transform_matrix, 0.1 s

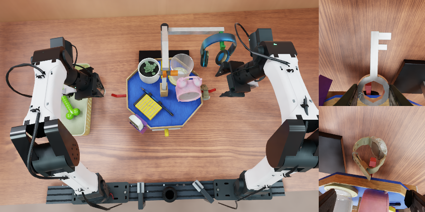R 345 -180 165, 4 49 -87, -99 -12 -11, 73. L 342 242 147, 3 -39 -92, 100 4 1, 31. Camera 33 31 895, 32 0 -95, -2 -100 -1
right matrix: 0.162 -0.986 0.041 0.345 -0.865 -0.122 0.487 -0.180 -0.476 -0.114 -0.872 0.165; gripper: 0.073
left matrix: -0.036 0.999 0.026 0.342 0.920 0.043 -0.391 0.242 -0.391 0.010 -0.920 0.147; gripper: 0.031

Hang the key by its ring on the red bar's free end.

right matrix: 0.163 -0.986 0.041 0.345 -0.864 -0.122 0.489 -0.180 -0.477 -0.115 -0.871 0.164
left matrix: -0.050 0.999 0.011 0.335 0.912 0.050 -0.406 0.232 -0.406 -0.011 -0.914 0.141; gripper: 0.000
